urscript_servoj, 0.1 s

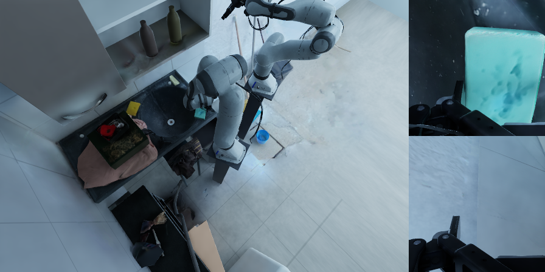R joints -5 -64 -7 -160 -2 127 -7, 353 -367 418, 52 -1 -85, 0 100 -1, 87. L joints 7 3 -37 -168 16 168 -158, 263 134 23, -2 4 -100, -92 -39 0, 88. Camera -108 773 1307, 18 -34 -92, -88 -47 0
servoj([-0.0833, -1.1122, -0.1173, -2.7874, -0.0436, 2.2156, -0.1293]) # right
rq_move(1) # right
servoj([0.1213, 0.0488, -0.6453, -2.9374, 0.2820, 2.9294, -2.7558]) # left
rq_move(0) # left

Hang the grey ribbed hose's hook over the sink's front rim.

servoj([0.1222, 0.0322, -0.6619, -2.9406, 0.2361, 2.9205, -2.7247]) # left
rq_move(1) # left
